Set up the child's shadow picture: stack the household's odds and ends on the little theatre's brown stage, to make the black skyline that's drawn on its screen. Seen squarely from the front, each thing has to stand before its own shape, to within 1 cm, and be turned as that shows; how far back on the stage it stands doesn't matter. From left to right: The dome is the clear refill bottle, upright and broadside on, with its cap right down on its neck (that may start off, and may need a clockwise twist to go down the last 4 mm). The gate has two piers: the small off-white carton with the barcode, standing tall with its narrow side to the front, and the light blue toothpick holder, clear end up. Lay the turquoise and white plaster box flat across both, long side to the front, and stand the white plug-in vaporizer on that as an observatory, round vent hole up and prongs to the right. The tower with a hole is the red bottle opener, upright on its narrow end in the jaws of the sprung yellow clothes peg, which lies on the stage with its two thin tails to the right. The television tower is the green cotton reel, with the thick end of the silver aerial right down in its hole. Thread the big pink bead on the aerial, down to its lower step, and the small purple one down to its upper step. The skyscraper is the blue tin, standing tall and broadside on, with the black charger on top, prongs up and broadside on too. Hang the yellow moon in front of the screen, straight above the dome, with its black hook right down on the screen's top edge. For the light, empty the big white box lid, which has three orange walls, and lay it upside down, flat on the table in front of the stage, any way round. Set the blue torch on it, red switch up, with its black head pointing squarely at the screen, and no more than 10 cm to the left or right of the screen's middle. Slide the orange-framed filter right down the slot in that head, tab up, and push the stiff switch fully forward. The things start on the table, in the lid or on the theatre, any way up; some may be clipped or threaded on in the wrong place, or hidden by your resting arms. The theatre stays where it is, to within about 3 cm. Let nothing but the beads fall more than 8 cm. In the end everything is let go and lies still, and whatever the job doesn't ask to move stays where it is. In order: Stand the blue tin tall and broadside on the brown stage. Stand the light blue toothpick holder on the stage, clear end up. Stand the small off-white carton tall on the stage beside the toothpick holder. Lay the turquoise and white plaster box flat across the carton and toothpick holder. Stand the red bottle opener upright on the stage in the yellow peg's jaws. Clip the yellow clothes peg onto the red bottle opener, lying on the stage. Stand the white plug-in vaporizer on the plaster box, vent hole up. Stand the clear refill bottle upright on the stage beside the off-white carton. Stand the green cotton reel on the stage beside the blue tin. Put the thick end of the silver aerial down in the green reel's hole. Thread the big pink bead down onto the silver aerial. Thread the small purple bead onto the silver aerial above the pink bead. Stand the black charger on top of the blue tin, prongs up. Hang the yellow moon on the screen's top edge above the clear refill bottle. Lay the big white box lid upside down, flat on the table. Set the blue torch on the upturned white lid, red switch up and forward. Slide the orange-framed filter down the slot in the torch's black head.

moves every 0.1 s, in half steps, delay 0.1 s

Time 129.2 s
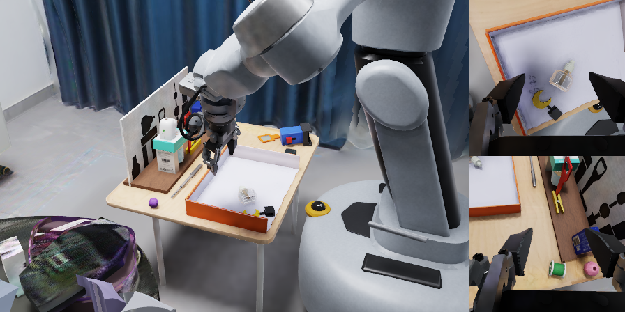C531 R494641599450574454419479554060e608539643 L488661502501593538559469575072e512549399

R537502526 L508510506490512500500
R539502523500504502500 L508510508490512500500
R546498534503506503500 L514516505484516500500
R562504549505508503500 L516516515484520500500e450494554
